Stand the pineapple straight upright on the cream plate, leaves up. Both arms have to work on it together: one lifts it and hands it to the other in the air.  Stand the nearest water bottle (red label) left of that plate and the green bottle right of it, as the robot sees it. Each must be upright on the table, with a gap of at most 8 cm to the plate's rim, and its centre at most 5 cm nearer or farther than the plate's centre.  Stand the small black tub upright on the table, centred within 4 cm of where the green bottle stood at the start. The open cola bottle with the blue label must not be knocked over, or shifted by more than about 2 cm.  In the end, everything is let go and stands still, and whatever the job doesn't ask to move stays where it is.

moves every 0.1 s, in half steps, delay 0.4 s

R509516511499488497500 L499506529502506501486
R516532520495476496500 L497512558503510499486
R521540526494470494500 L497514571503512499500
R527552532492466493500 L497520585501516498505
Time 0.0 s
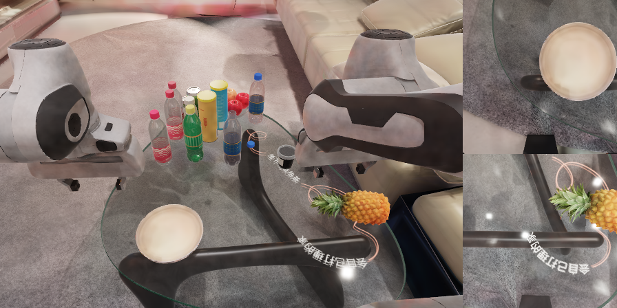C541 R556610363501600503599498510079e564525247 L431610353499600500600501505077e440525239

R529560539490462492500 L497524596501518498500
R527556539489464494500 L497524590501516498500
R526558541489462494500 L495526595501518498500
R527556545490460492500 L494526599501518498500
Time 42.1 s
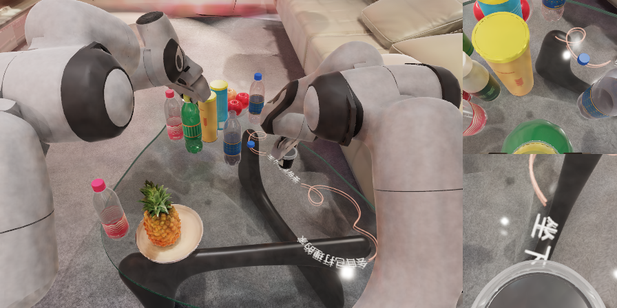C541 R548673453487598512566500575078e555558350 L465623460521594527579500438030e440545332

L501498504
L501498504
L501498504
L501498504
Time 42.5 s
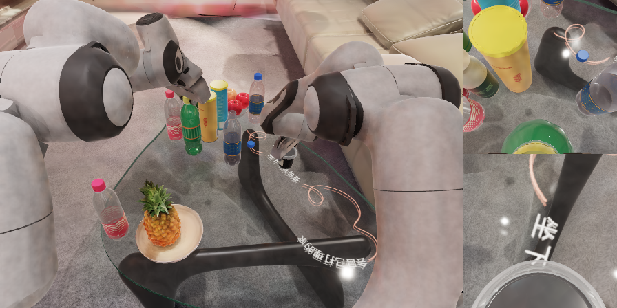C541 R548673453487598512566500575078e555558350 L464624459521594526579500438030e440544332

L503498505
L503498505
L503500505
L501500504
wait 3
R501500498500500500495 L501502503500500500505
R501500498500500500495
R501500498500500500490
R501500498500500500490
R501500498500500500490
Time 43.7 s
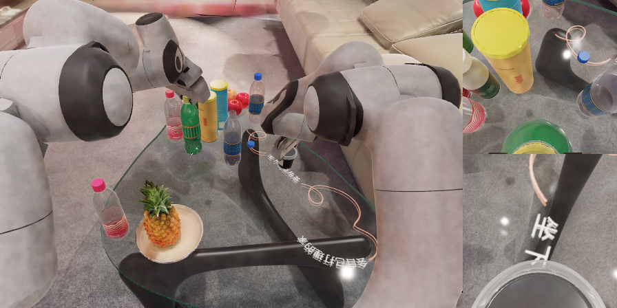C541 R548673453487598512566500575074e555558350 L464624459521594527579500438030e440544332

R501500498500500500490
R501500498500500500495
R501500498500500500495
R501496498500500500495 L511502474
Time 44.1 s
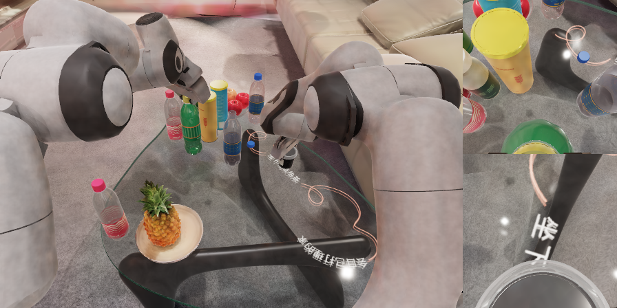C541 R548673453487598512566500575068e555558350 L464624459521594527579500438030e440544332

R501494498500500500505 L522502446
R501490498 L530502417
R501490498 L526498416
R501486498 L523494400
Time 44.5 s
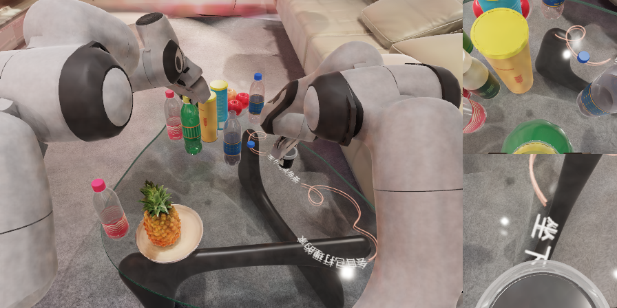C541 R548673453487598512566500575068e555558350 L464624459521594527579500438030e440544331

R501484498 L522490391
R501480498 L523490381
R501480498 L518492396
R501478498 L519492394
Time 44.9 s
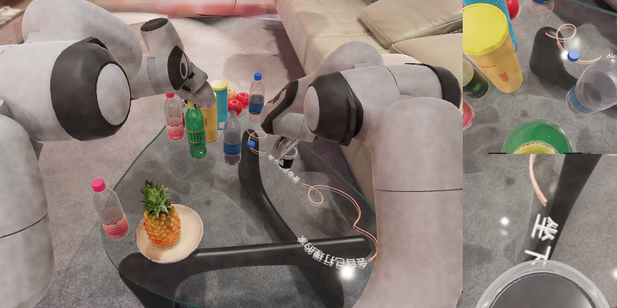C541 R548673453487598512566500575068e555558350 L470625452521594527578500437030e441540327

R501476498 L520492391
R501476496 L522492383
R501478496 L517492400
R501478496 L516490396
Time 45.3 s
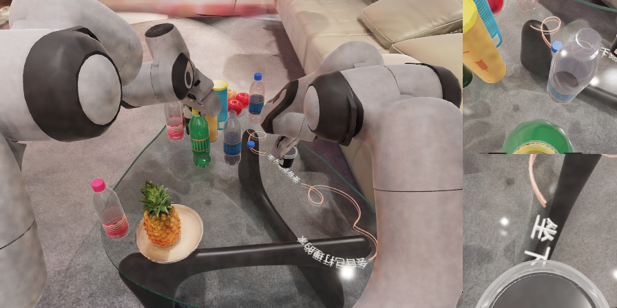C541 R548673453487598512566500576068e555557350 L474625441521594527578501437030e442534320

R502476494 L517490394
R502476494 L519492386499498497500
R502478494 L514492401
R502478494 L515490398
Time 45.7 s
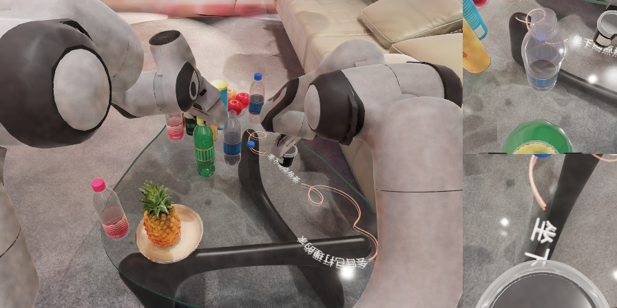C541 R548671453487598512565500576068e555557349 L478625430520594526577501437030e443529312

R503478492 L516490396
R504476493 L521490389501498496500
R504478493 L515490404
R504478493 L514490401
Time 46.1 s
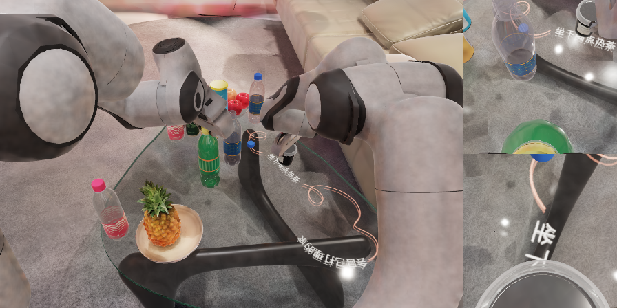C541 R548670453486598512565500576068e555556349 L483625418521594525577501436030e444525305

R504478493 L515488399
R505476491 L517488392503498499500
R505478491 L512488407
R505478491 L513494405
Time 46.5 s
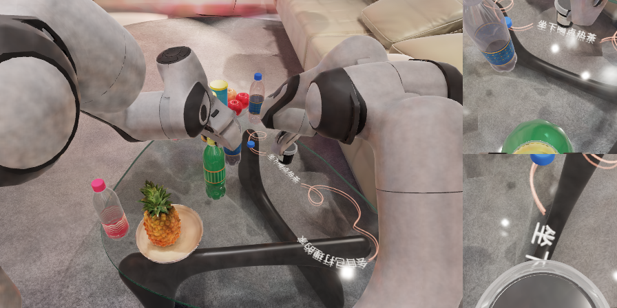C541 R548669454486598512565500576068e555555349 L487625406522594525576500435030e445522296

R505476491 L511500405501498498500
R505478491 L510504406
R505478491 L506502420
R506478489 L500512439
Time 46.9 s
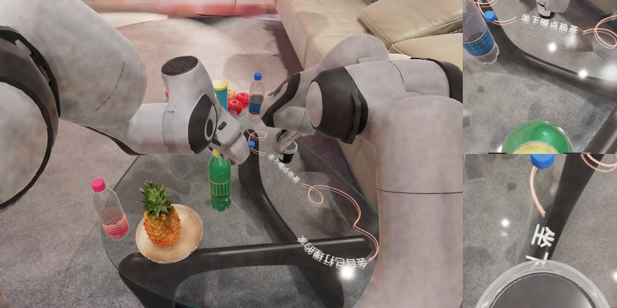C541 R547667454486598512565500576068e555555348 L492625395522594525575501433030e445520289

R506480489 L494518456503494497500
R506480489 L490524467503494497500
R506480489 L490524473501494496500
R506482489 L492522478
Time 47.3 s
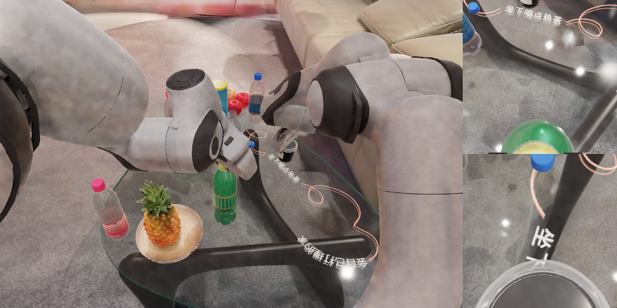C541 R547666454486598512565500576068e555554348 L495627386522595524574500432030e445519283

R506482489 L495520484
R506480489 L496520488
R506478489 L497520491
R506476487 L497522491
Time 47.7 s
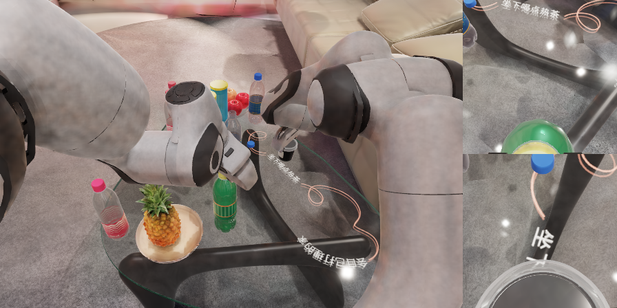C541 R547665454486598512565500576068e555554348 L495631382522594525574501433030e446519282

R506478487 L496518492
R506482487 L494514492
R506484487 L494508492
R506486487 L494504492
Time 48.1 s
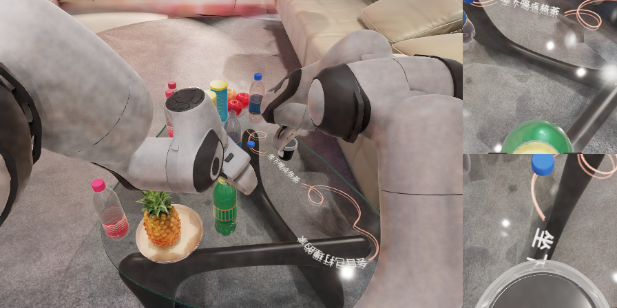C541 R547664454486598512564500576068e555553347 L495633381522594525575501434030e446520284

R506488489 L494502492
R503490492 L494502492
R499494496 L494500492
L494500494
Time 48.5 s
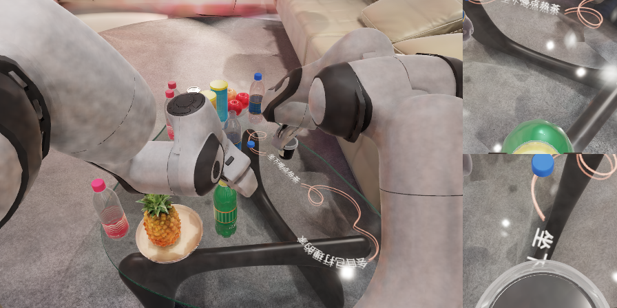C541 R548663454486598512565500576068e555553347 L495635381522594525575500434030e446520285

L493498496
R497504501 L492498497
R499504504 L492498497
R499502504 L495498496
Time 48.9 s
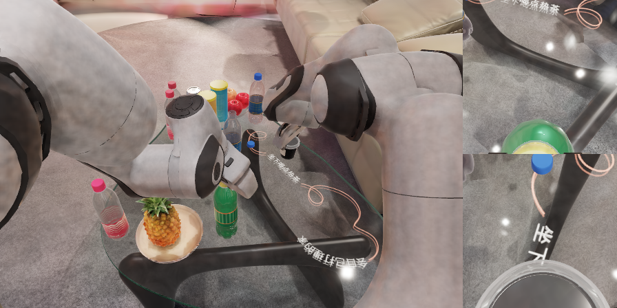C541 R548661452487598511566500575068e555551346 L495635381523594526575500434030e446520285

R501502504 L497498497
R501502504
R501502504
R501502504
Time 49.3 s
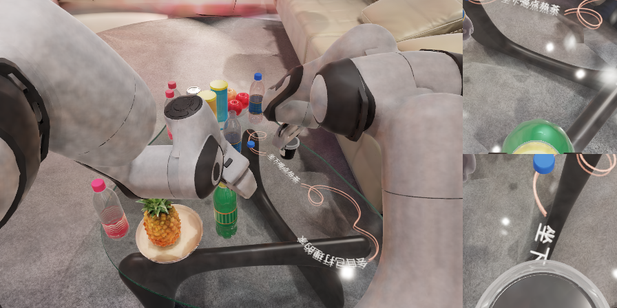C541 R548661452487599511566500576068e555551345 L494635380523594526575500434030e446520285

R499502504
R499502504
R499502504
R499502504
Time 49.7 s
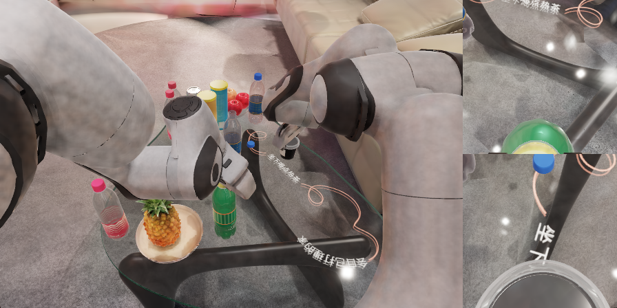C541 R548661452487599511566500575068e555551345 L494635380523594526575500434030e446520284

R499502504
R499502504
R501502504 L502498501500500500539
R501502504 L502498501500500500539
R501502504 L502502501499500502528
R501504504 L501510498497500501506
R501504503 L499516497
L499516496
L499516497
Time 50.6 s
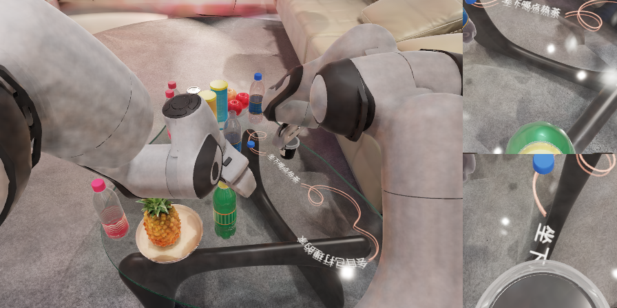C541 R548661452487599511566500576068e555551345 L494633380523593527575501434067e446519283

L500514500
L500510500
R480496478 L495482496
R460494455 L489452490
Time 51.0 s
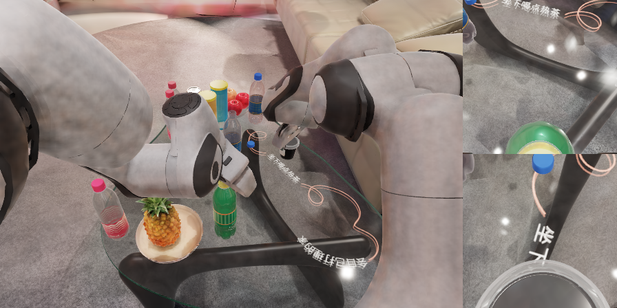C541 R548662453487599511566500576068e555551346 L494633380523594527575500434069e446519283

R442492434 L484428484
R445488431 L482426484
R442482421 L475418479
R443476413 L467416474
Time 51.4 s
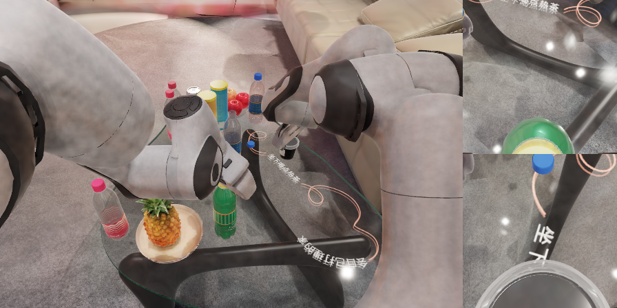C541 R547662452487599511565500576068e554551345 L494635380522594525575500434069e446519283

R439474406 L460416470
R450476416 L463430471
R446476416 L450440466498502506500
R441476417 L437452462492504510500
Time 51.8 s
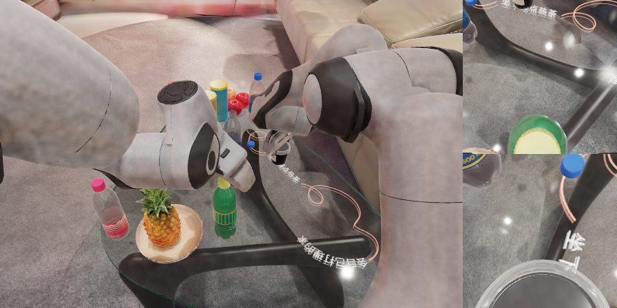C541 R539663446487599511565500576068e551548343 L493626378523594525575499434069e444519275

R434478414 L425456460489504513500
R445480425 L435462468492504510500
R439480429 L431468466492504510500
R436480434 L428474463492506512500
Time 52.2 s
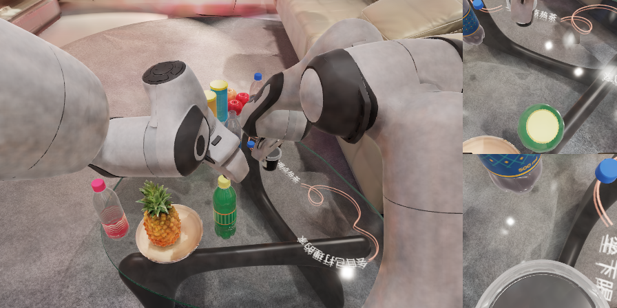C541 R530662438487599511565500576068e548544338 L488617375522595524575499434069e441519265

R427480433 L420476461491508514500
R439482442 L433478467494508511500
R434484446 L431478466492508510500
R432484452 L429478466492508510500
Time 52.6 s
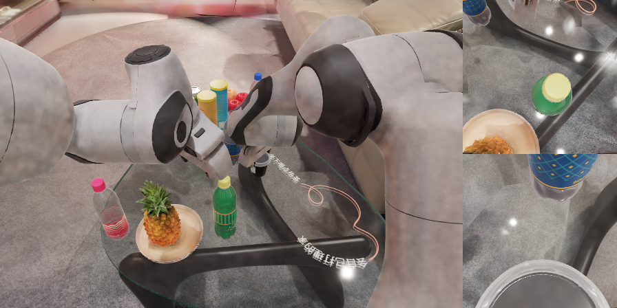C541 R519661429487599511566501576068e545540334 L478613371515597516575499433069e439520257

R422484455 L422478463490510511500
R436486459 L434480469493508508500
R431486466 L434478469493508508500
R426486475 L433478467492510510500
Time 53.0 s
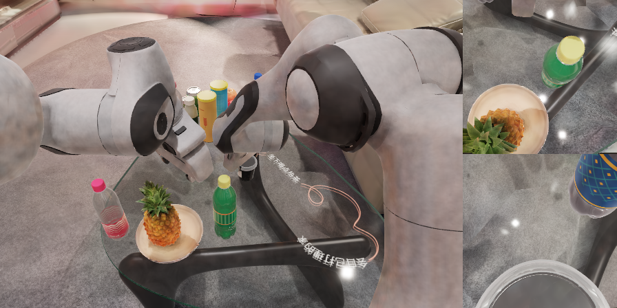C541 R507660424487599511566500576068e541539331 L468611367509599510573500432069e439521252

R417486483 L425478464490510511500
R430490487 L438478471493510508500
R424496493500498500500 L460482480497508503500
R422502499 L483484488500506500500
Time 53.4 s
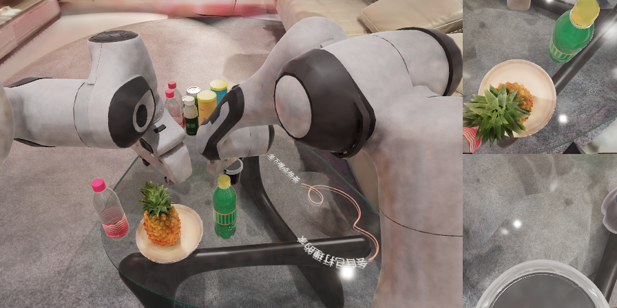C541 R497659420487599511565500576068e537539329 L459610364505600504572500431069e438521249

R413506502 L494488492502506501500
R427506503 L498490493502506501500
R423508510 L498490493503506499500
R420508517 L500490494503506499500
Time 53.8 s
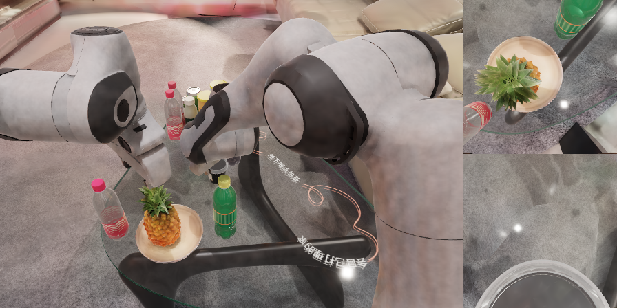C541 R485657419486598513565499576068e534540328 L450608361500600499571500430069e439522246

R413506526 L499490496
R429506523 L499492496
R434510539 L499496496
R439512555496502499500
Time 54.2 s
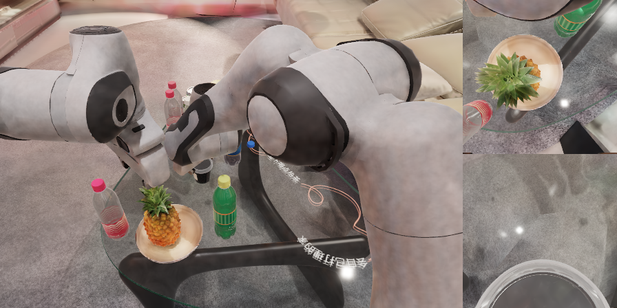C541 R472657420486598512565499576068e528544330 L450608360499600499570500429069e439523246

R449512559496504499500 L501504498
R466514575498506499500 L503504499
R483516587499506497500 L504504501
R496516581499506497500 L504502501
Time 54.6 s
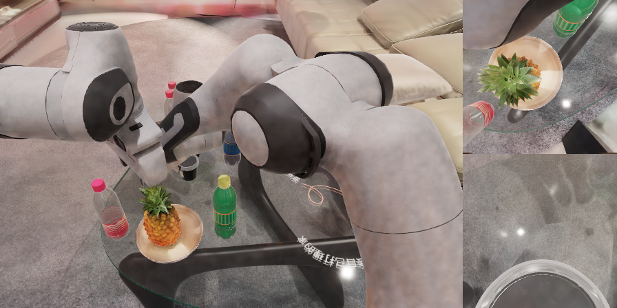C541 R462658425486598512565500576068e524550333 L449606360499600500569501428069e439523244

R507514587499506497500 L503502503
R512514590498506499500 L503500503
R511512582498506499500
R512518582
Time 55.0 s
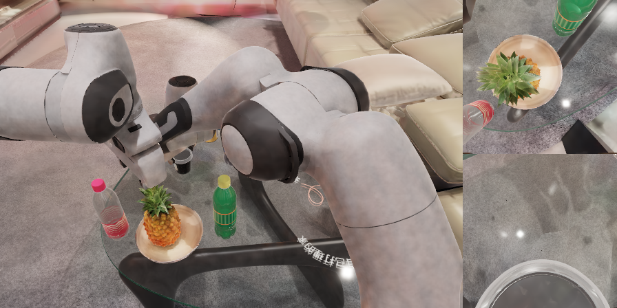C541 R458659433486598512567500574068e521557337 L449607359500600500569500428069e439523244

R509524579498504499500
R507526572
R504534556
R501538542
